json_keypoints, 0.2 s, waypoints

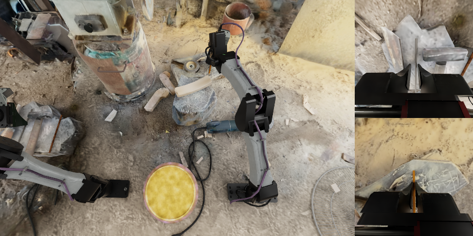R 650 -169 58, 79 -11 -61, -20 -98 -8, 6. L 263 704 78, 40 0 -92, 0 -100 0, 20. Camera 66 -3 704, 35 2 -94, 3 -100 -1
{"right": {"points": [556.1, -155.1, 130.6, 652.9, -156.1, 58.6, 647.6, -181.5, 56.6]}, "left": {"points": [214.9, 704.0, 187.7, 263.1, 684.1, 77.8, 263.2, 723.7, 77.8]}}

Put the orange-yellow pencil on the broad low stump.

{"right": {"points": [537.6, -160.8, 153.1, 630.4, -160.2, 76.4, 626.9, -179.8, 74.5]}, "left": {"points": [212.9, 696.6, 218.2, 263.3, 676.1, 109.4, 264.7, 715.9, 109.8]}}
